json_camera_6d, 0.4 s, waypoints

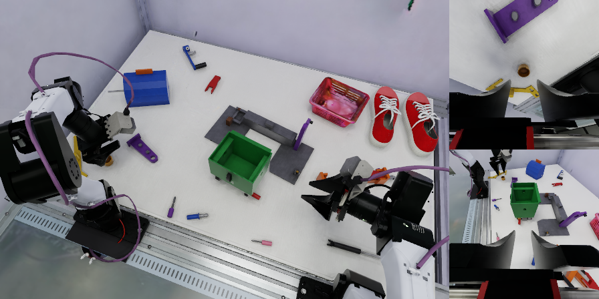R 198 94 693, -81 -38 45, 57 -70 43, 38. L -357 12 872, 24 43 87, 37 79 -49, 61. Camera 800, 1 -53 -85
{"right": {"position": [0.198, 0.094, 0.693], "rotation": [-0.150, -0.606, -0.781, 0.571, -0.698, 0.432], "gripper": 0.038}, "left": {"position": [-0.357, 0.012, 0.872], "rotation": [0.899, -0.437, -0.030, 0.366, 0.788, -0.494], "gripper": 0.061}}

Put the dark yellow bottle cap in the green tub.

{"right": {"position": [0.198, 0.094, 0.693], "rotation": [-0.150, -0.606, -0.781, 0.571, -0.698, 0.432], "gripper": 0.037}, "left": {"position": [-0.352, 0.021, 0.888], "rotation": [0.892, -0.453, -0.005, 0.394, 0.782, -0.483], "gripper": 0.061}}
